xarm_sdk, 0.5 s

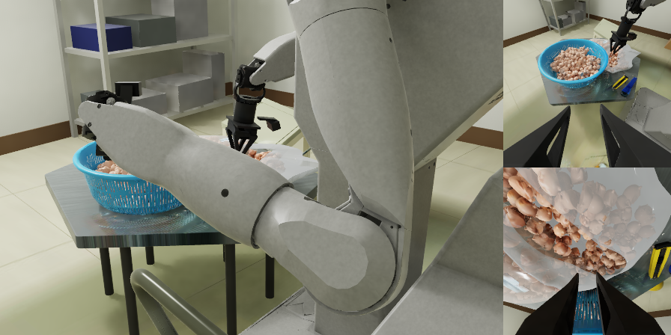R 489 -129 86, 9 15 -98, -87 49 -1, 28. L 358 290 240, 55 -65 -53, -76 -65 0, 46. Camera -439 855 571, 62 -69 -36, -75 -66 -1
right.set_servo_cartesian([489.2, -129.1, 86.3, -179.4, 10.1, -119.1])
right.set_gripper_position(261)
left.set_servo_cartesian([358.4, 289.6, 240.3, 179.6, -58.3, -49.2])
left.set_gripper_position(436)

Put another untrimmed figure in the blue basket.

right.set_servo_cartesian([482.7, -131.3, 78.8, -180.3, 9.6, -119.5])
right.set_gripper_position(259)
left.set_gripper_position(446)
